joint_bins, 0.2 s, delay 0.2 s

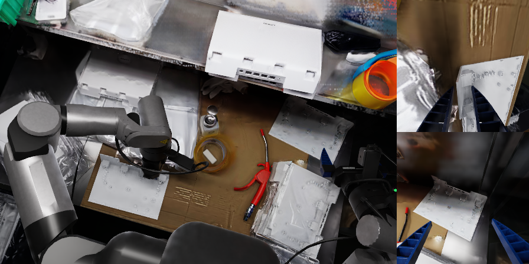R joints -7 -18 -31 -126 -45 85 -113, 431 -328 148, 76 20 -61, 25 -97 0, 102. L joints -77 61 -90 -105 -83 -72 -59, 252 184 23, -33 0 -94, -94 -1 33, 29. Camera 135 14 1062, 26 7 -96, 27 -96 0

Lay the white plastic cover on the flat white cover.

128 128 128 128 128 128 128 255 128 128 128 128 128 129 129 0
